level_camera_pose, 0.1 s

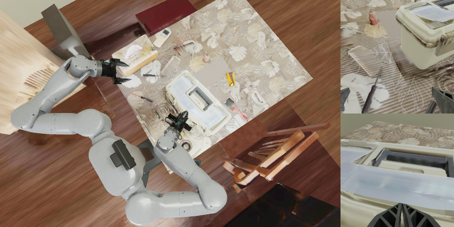R 94 1012 202, 51 42 75, 83 0 -56, 0. L -233 965 411, 79 59 16, 21 -2 -98, 78. Camera 1213, 0 98 19, 100 0 0
R523753301551542575583500444000 L442741353579559516521498402078

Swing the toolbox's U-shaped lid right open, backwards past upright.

R526744304554537575581500442000
